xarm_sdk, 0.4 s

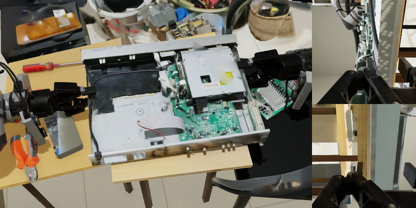R 605 -155 24, -15 99 2, 3 -1 100, 68. L 548 244 12, 15 -99 0, -1 0 -100, 47. Camera -6 29 884, 51 4 -86, 1 -100 -4
right.set_servo_cartesian([604.7, -154.9, 24.4, 89.0, -1.3, -171.3])
right.set_gripper_position(655)
left.set_servo_cartesian([547.9, 244.0, 12.2, -90.2, -0.4, -171.3])
left.set_gripper_position(449)

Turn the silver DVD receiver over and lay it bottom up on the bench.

right.set_servo_cartesian([603.2, -152.7, 23.4, 90.2, -0.7, -171.8])
right.set_gripper_position(97)
left.set_servo_cartesian([547.5, 245.1, 13.8, -89.9, -0.5, -171.0])
left.set_gripper_position(0)
